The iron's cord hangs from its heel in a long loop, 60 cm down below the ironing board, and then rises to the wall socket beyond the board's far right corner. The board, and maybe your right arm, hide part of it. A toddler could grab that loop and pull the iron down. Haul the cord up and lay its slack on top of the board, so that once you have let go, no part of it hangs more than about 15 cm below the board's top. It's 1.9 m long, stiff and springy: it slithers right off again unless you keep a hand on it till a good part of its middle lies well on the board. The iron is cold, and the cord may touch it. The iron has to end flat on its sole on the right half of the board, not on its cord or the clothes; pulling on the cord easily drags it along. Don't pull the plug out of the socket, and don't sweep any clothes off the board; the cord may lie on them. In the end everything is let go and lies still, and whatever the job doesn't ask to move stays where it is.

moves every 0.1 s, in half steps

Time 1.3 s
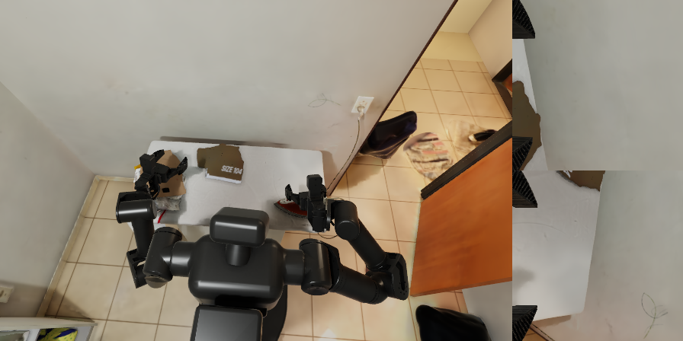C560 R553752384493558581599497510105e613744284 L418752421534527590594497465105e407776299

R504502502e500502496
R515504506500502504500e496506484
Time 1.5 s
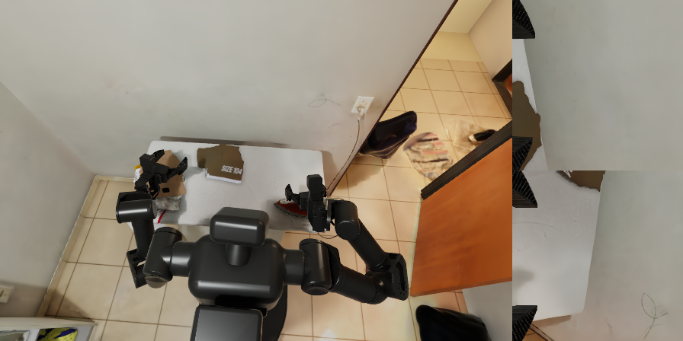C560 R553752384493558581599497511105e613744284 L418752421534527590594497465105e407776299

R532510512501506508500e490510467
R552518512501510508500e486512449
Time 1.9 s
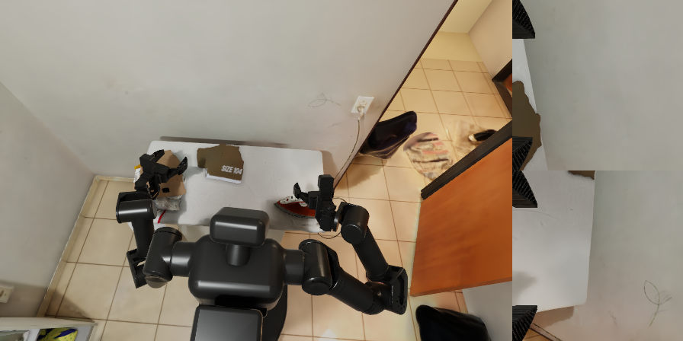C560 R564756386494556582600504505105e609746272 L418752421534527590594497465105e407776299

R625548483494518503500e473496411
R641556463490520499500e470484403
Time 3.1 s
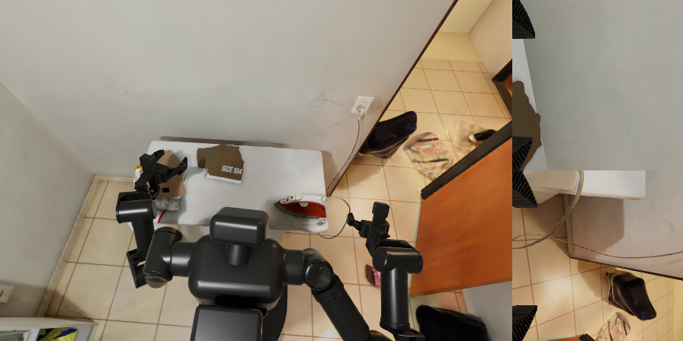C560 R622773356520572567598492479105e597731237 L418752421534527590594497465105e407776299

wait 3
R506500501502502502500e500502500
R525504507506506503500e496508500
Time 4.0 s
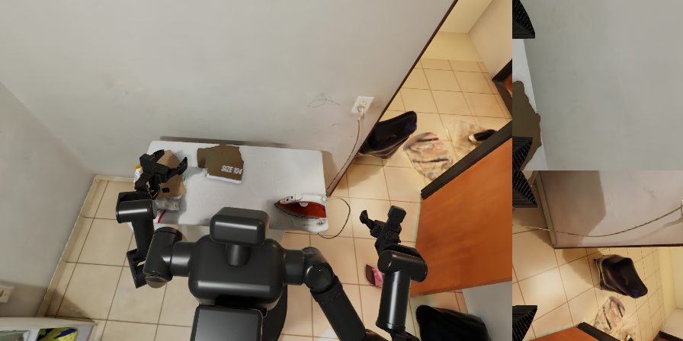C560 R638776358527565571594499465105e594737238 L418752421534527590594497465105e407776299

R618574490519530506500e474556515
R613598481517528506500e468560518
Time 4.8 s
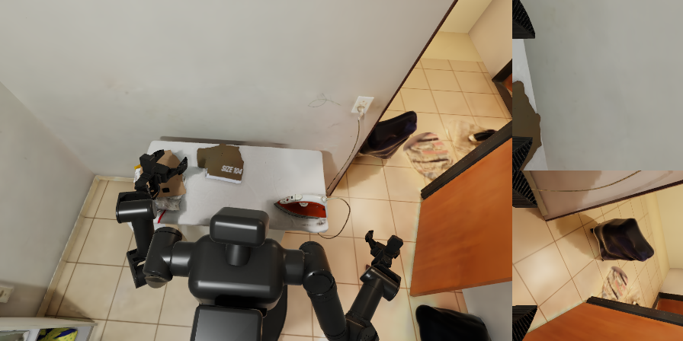C560 R663832350542557570585501447105e579762250 L418752421534527590594497465105e407776299

R394668523490478503500e461550547
R373648533492472503500e463544547
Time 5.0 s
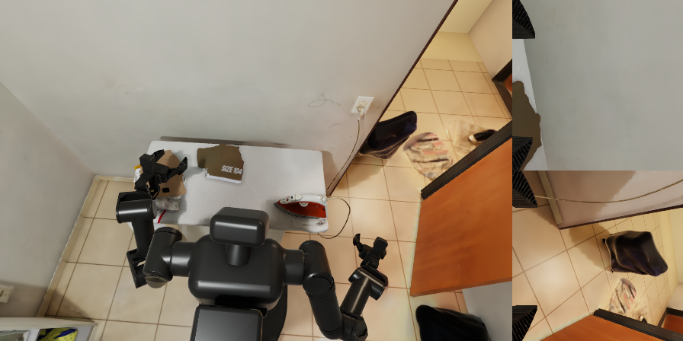C560 R655845352538559571588500453105e576766253 L418752421534527590594497465105e407776299

R363630536492468503500e465538542
R365608536492470503500e470530540
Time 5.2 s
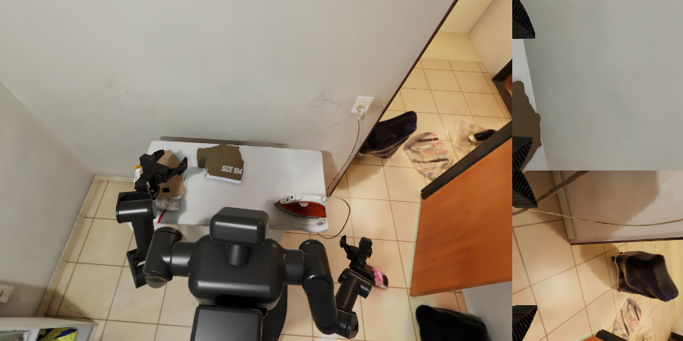C560 R638861356527562573594499466105e572770258 L418752421534527590594497465105e407776299

R381582532494474503500e476524533
R404556525496478504500e481518524
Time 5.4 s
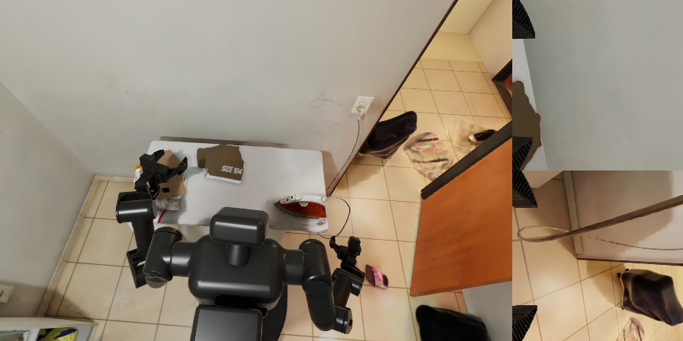C560 R627868358520564574597499475105e570773261 L418752421534527590594497465105e407776299

R441532515498486502500e488510516
R477512509e497504508
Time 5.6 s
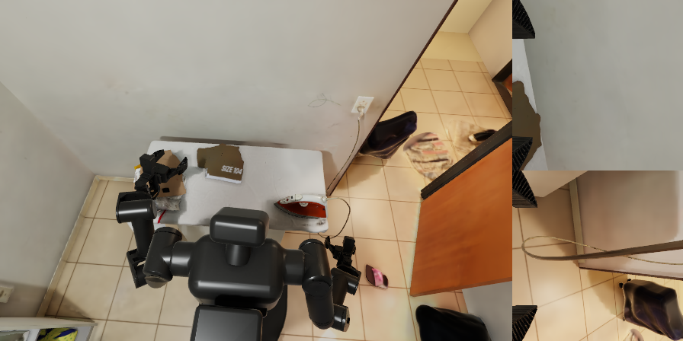C560 R622871359517564575598500478105e569773262 L418752421534527590594497465105e407776299

R493504505
R498500504
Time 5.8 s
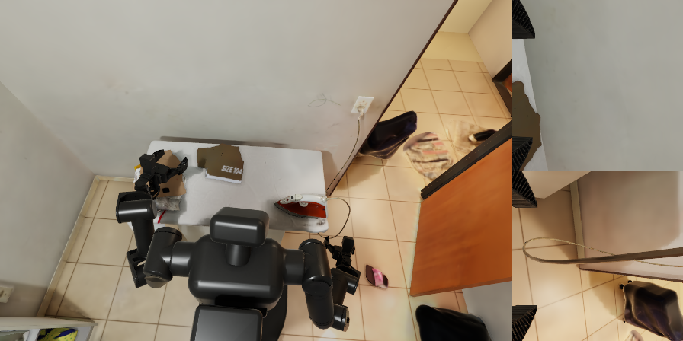C560 R622871359516564575598500479105e569773262 L418752421534527590594497465105e407776299

R500498504
hold
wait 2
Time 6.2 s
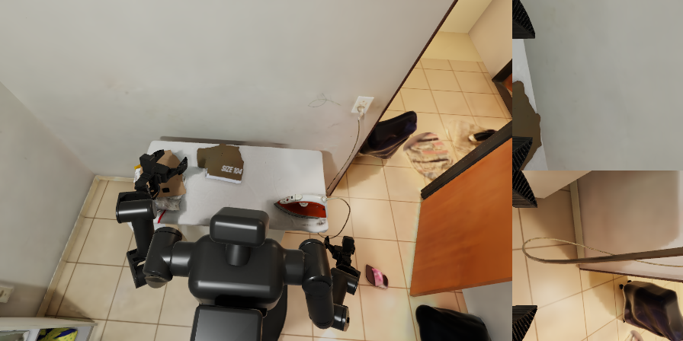C560 R622871360516564575598500479105e569773262 L418752421534527590594497465105e407776299

hold
hold
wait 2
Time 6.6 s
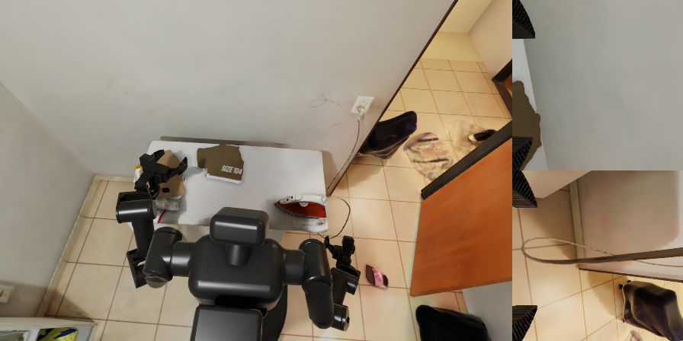C560 R622871360516564575598500479105e569774263 L418752421534527590594497465105e407776299

R503506508500500502478
R506512513500500502478
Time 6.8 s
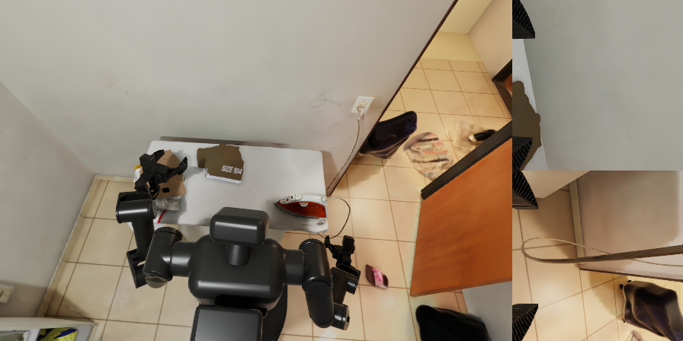C560 R622872361516564575598500479097e569774264 L418752421534527590594497465105e407776299

R504514518500500500481
R502514516500500500491
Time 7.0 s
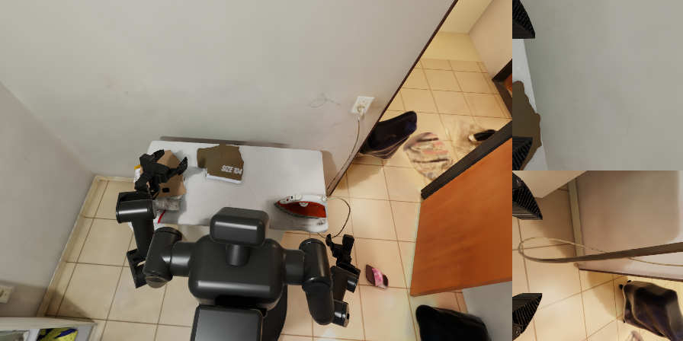C560 R623873363516564575598500478084e570774266 L418752421534527590594497465105e407776299

R501510510e522496512
R503508508500500500461e523494509
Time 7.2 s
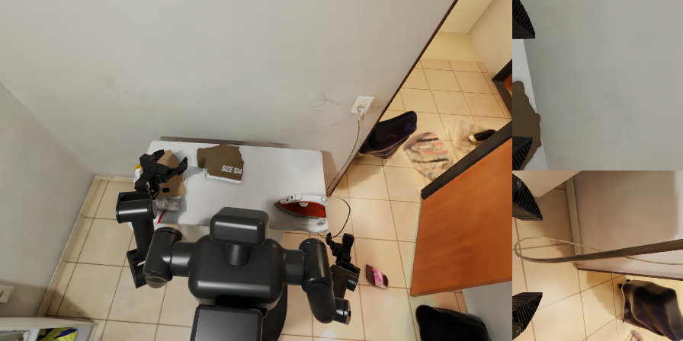C560 R623874364517564575598500478080e572774268 L418752421534527590594497465105e407776299

R500512504498498498462
R501512506498498500469
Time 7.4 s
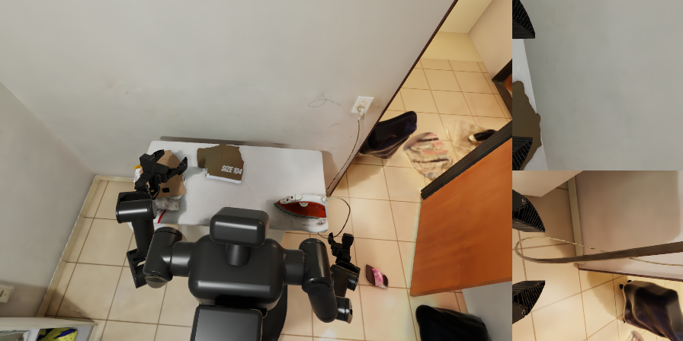C560 R623875364516564575598500478053e573774269 L418752421534527590594497465105e407776299

R503508510500498500487
R503506510
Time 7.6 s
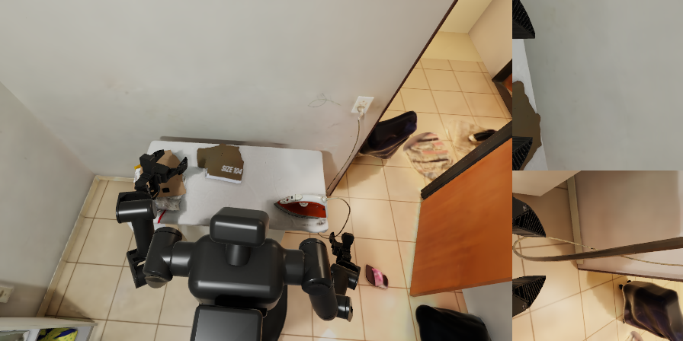C560 R624876365516564575598500479045e574774270 L418752421534527590594497465105e407776299

R501508506
R501508506
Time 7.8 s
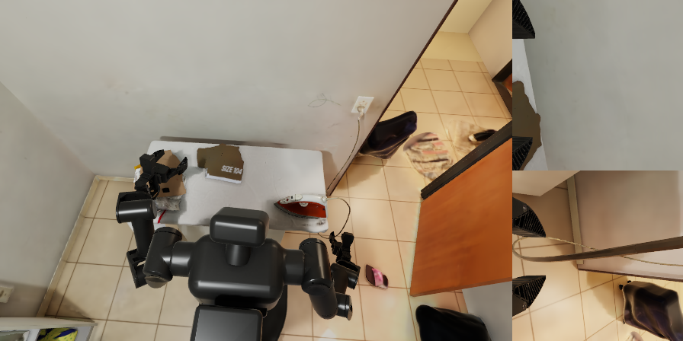C560 R624876366516564575598500479045e574775272 L418752421534527590594497465105e407776299

R501506506
R501506506e513496509
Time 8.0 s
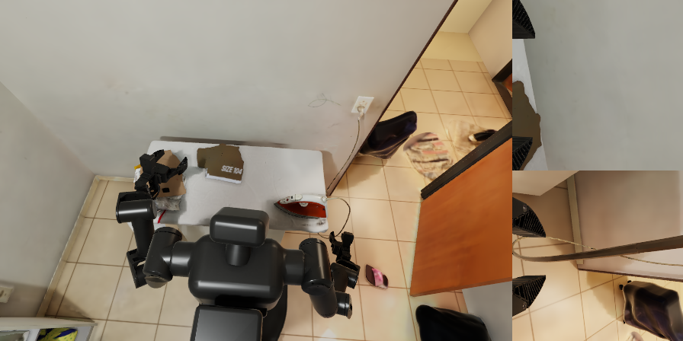C560 R624877367516564575598500479045e574775273 L418752421534527590594497465105e407776299

R501506506e513496509
R500508502
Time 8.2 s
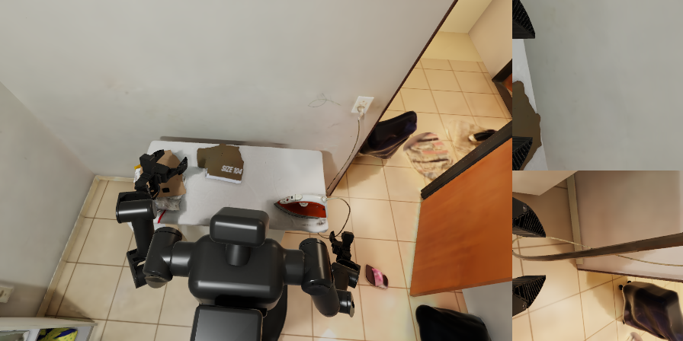C560 R624877367516564575598500479045e576774274 L418752421534527590594497465105e407776299

R498506504
R500506504
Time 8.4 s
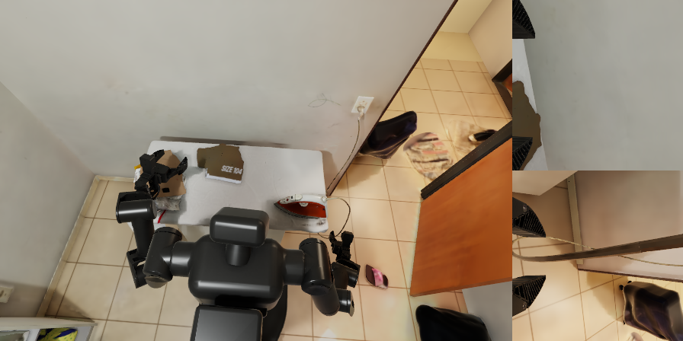C560 R625878368516564575598500479045e576775275 L418752421534527590594497465105e407776299

R501506506
R501506506
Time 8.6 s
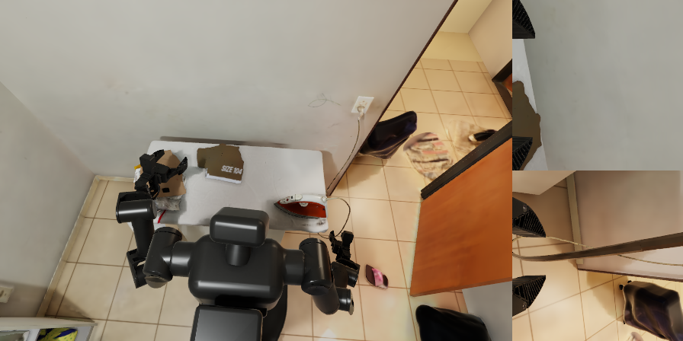C560 R625878368516564575598500479045e576775276 L418752421534527590594497465105e407776299

R501506506
R500504504
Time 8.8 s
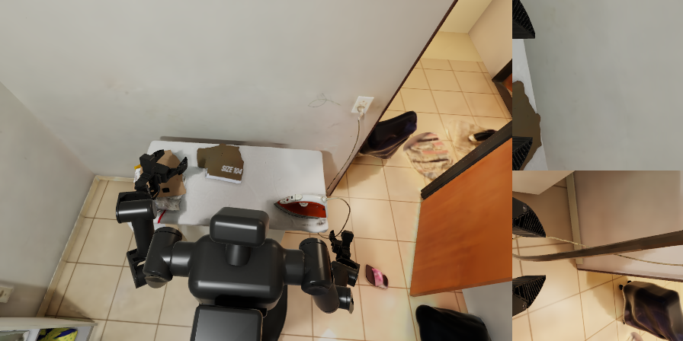C560 R625879369516564575598500479045e576775277 L418752421534527590594497465105e407776299

R500502500500500500460
R500502500500500500460
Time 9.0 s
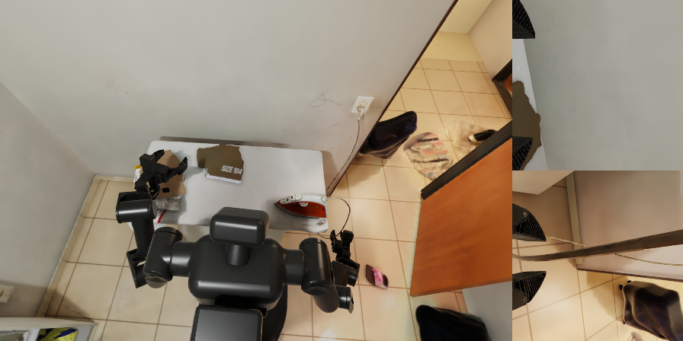C560 R625879369516564575598500478025e576775278 L418752421534527590594497465105e407776299

R498502498500500500465
R498502498500498500484
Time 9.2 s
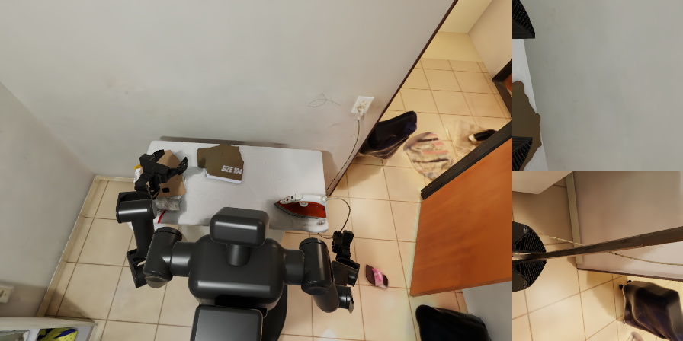C560 R625879369516564575598500479006e576775278 L418752421534527590594497465105e407776299

R498500498500498500495
R500502498500500500495
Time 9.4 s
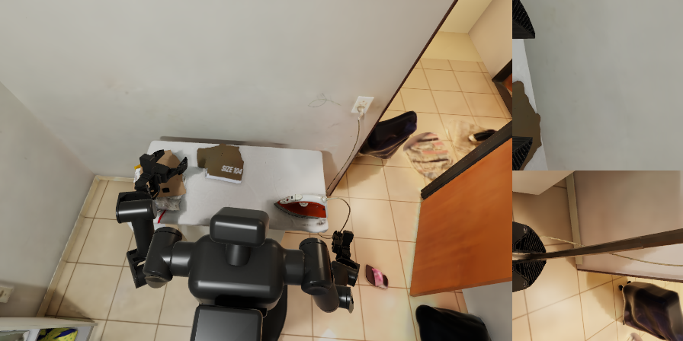C560 R625879369516564575598500479005e576775278 L418752421534527590594497465105e407776299

R500500500500500500495
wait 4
R507478491502496502495
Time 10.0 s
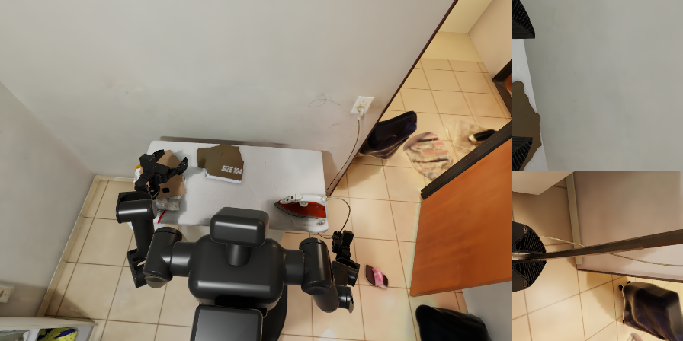C560 R625878369515564575598501480005e576775277 L418752421534527590594497465105e407776299

R514454482504490502495
R531424470506484501495
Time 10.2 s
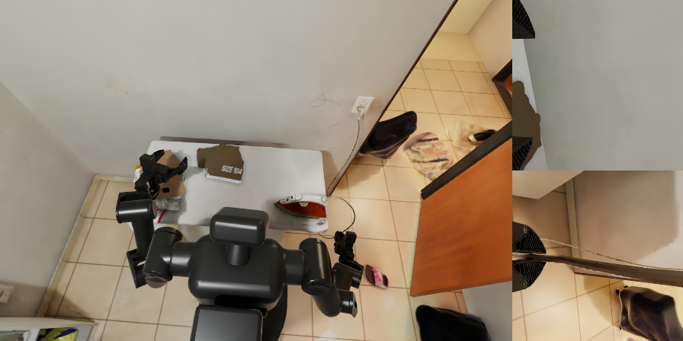C560 R626875368513563577598502482005e577774274 L418752421534527590594497465105e407776299

R534406466508480503495
R538394465508480503495
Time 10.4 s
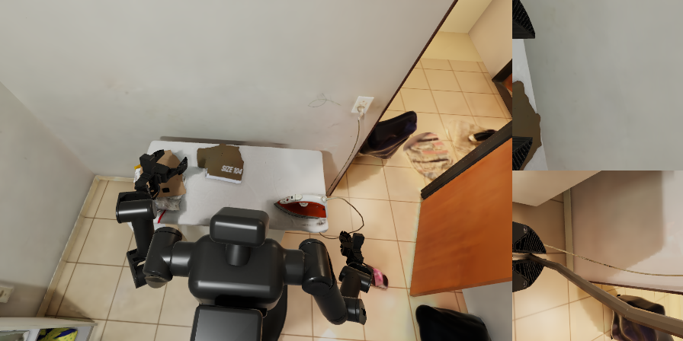C560 R629863364504560580600504491005e582768265 L418752421534527590594497465105e407776299

R534394466508478503495
R531390474508476503495
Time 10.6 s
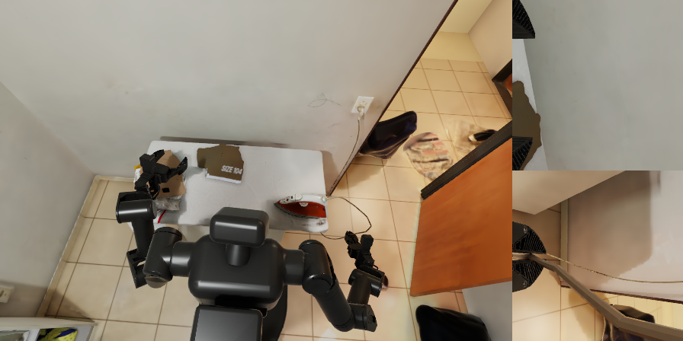C560 R632852361496558582600506500005e587763260 L418752421534527590594497465105e407776299

R532388478508478503495
R527384491510478501495
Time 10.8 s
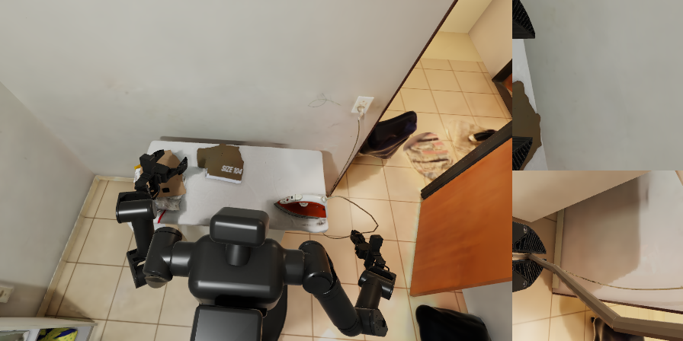C560 R634843360490556583599508507005e590759257 L418752421534527590594497465105e407776299

R522386497510476501495
R516384512510476501495
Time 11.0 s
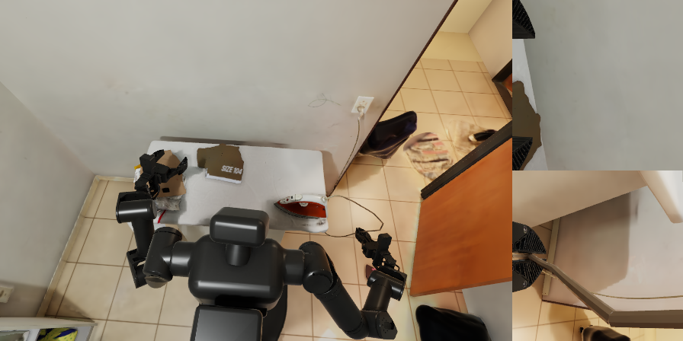C560 R636829359481552583598508518005e595754254 L418752421534527590594497465105e407776299

R513384521510476499495
R502384530510474499495
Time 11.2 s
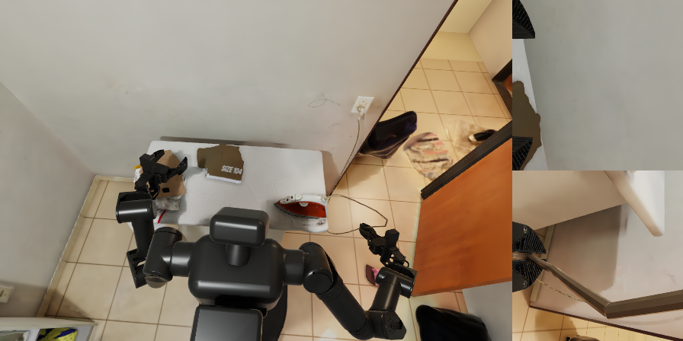C560 R637817362473549583596507527005e599749254 L418752421534527590594497465105e407776299

R498386534510476497495
R491388541511476495495
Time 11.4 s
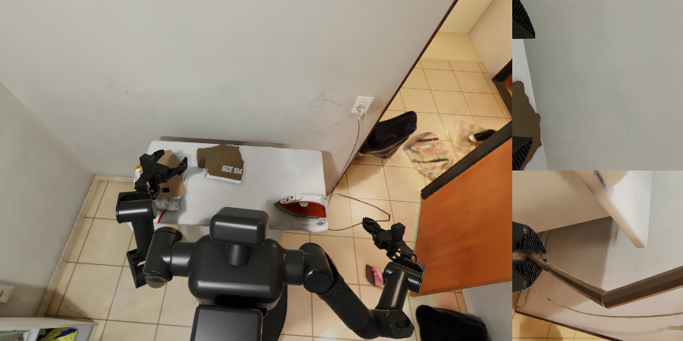C560 R636806365467546582593505535005e602746255 L418752421534527590594497465105e407776299

R483392544513476494495
R471394546515476494495
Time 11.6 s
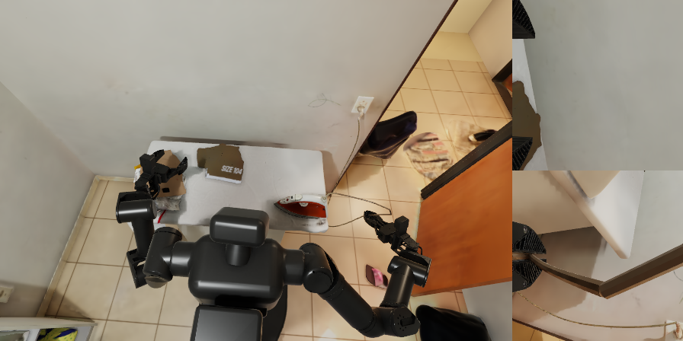C560 R635798369462544581591503541005e604744256 L418752421534527590594497465105e407776299

R465396546515476494495
R455400546517478492495
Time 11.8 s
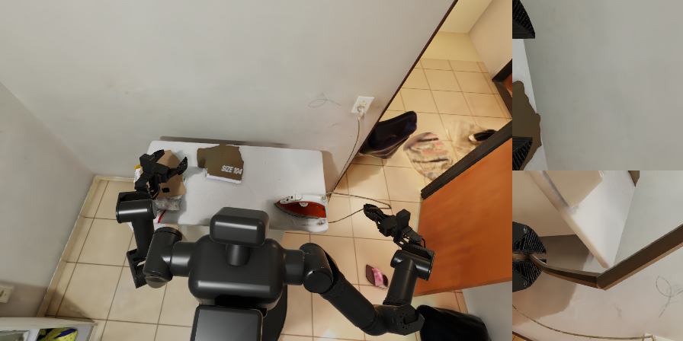C560 R630785374455540580586497551006e607741258 L418752421534527590594497465105e407776299

R447402547519478490495
R434406542521478487495
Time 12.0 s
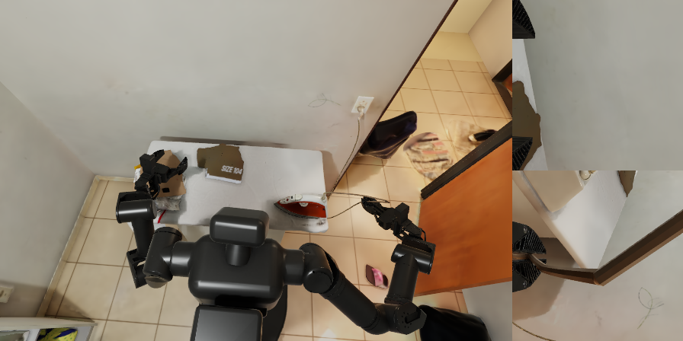C560 R625776379450537579582490557006e608740259 L418752421534527590594497465105e407776299

R430406542523480487495
R426412539523482487495
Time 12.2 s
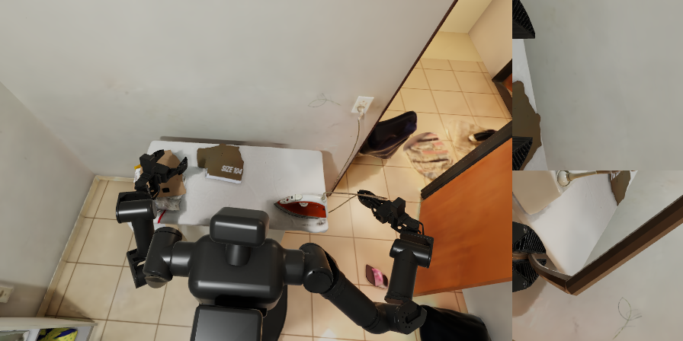C560 R618767383447533578577482561006e608740259 L418752421534527590594497465105e407776299

R422414537523482487495
R418418536525482487495
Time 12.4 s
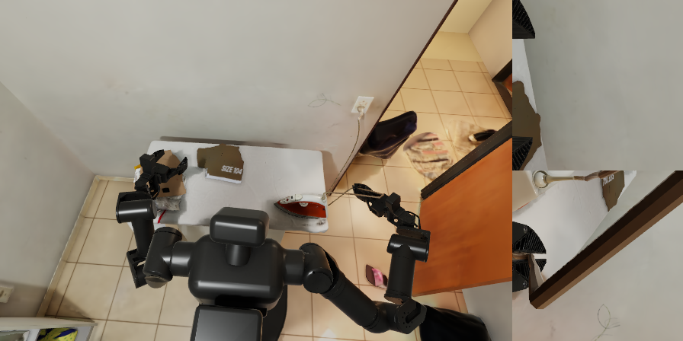C560 R610759386443529577573474564006e609740260 L418752421534527590594497465105e407776299

R415418534525484487495
R413422532523484487495
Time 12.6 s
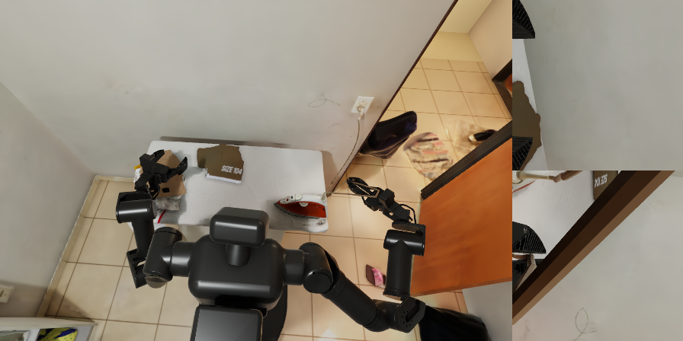C560 R602751390441526576568465565006e609740261 L418752421534527590594497465105e407776299

R411420531525484487495
R411420529525486489495
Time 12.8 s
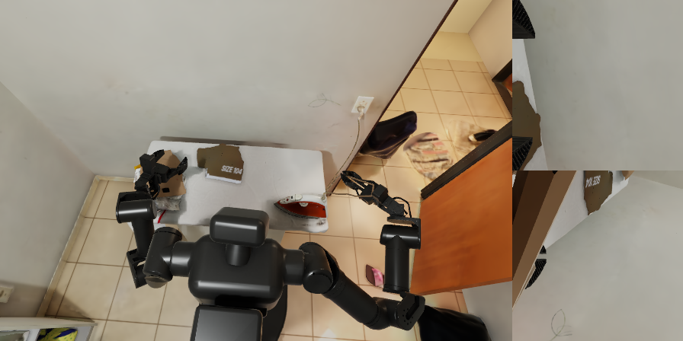C560 R593743393438522575563457564006e610740263 L418752421534527590594497465105e407776299

R411420527523486489495
R412420524523486489495
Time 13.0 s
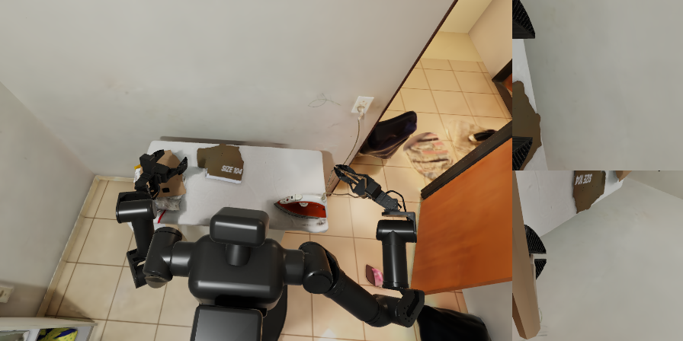C560 R587737395436519575560451564006e611740265 L418752421534527590594497465105e407776299

R412420524523488489495
R412420524523488489495
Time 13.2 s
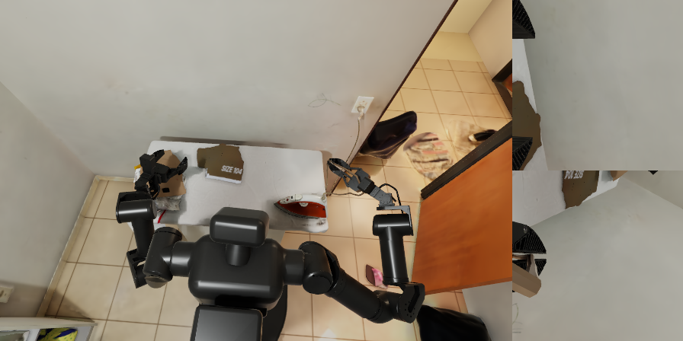C560 R576727398434515573554442561006e613738269 L418752421534527590594497465105e407776299

R412418522523488489495
R416418522523488491495
